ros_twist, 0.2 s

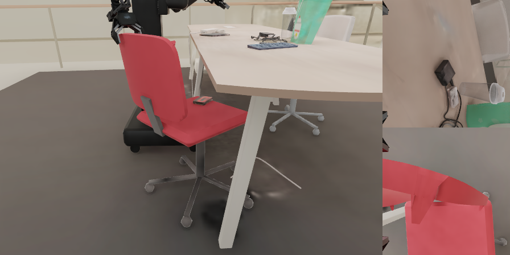R -221 -736 70, 21 -23 -95, 80 60 3, 99. L 360 431 204, 75 -31 -58, -39 -92 -1, 107. Camera 17 -1898 202, 1 91 -41, 100 -2 -1

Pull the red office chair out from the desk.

right_twist: {linear: {x: -0.005, y: -0.003, z: 0.009}, angular: {x: 0.00, y: 0.02, z: 0.00}}
right_gripper: {position: 0.056}
left_twist: {linear: {x: 0.000, y: 0.000, z: 0.000}, angular: {x: 0.00, y: 0.00, z: 0.00}}
left_gripper: {position: 0.107}
